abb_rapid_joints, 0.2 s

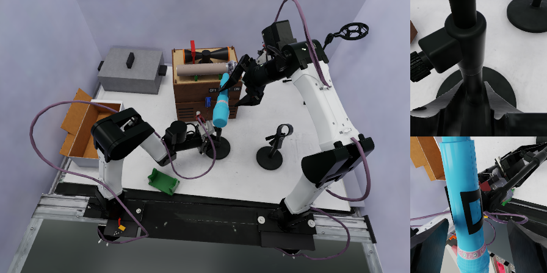R joints 23 98 117 -77 -26 51, 292 -72 336, 26 60 -75, -24 -72 -66, 65. L joints -42 111 34 68 24 5, 289 -47 69, 39 -91 -16, -92 -39 -2, 17. Camera -188 -13 849, 53 2 -85, 7 -100 2
T_ROB_R: MoveAbsJ [22.9,97.5,117.0,-77.1,-26.5,50.6], vmax, fine, tool0;
T_ROB_R: g_MoveTo 65.0;
T_ROB_L: MoveAbsJ [-42.3,111.4,34.4,67.9,23.8,5.0], vmax, fine, tool0;
T_ROB_L: g_MoveTo 16.9;

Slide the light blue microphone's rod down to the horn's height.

T_ROB_R: MoveAbsJ [24.2,99.9,118.4,-74.5,-26.8,50.7], vmax, fine, tool0;
T_ROB_R: g_MoveTo 64.7;
T_ROB_L: MoveAbsJ [-42.0,111.6,34.6,69.2,23.8,3.6], vmax, fine, tool0;
T_ROB_L: g_MoveTo 0.0;
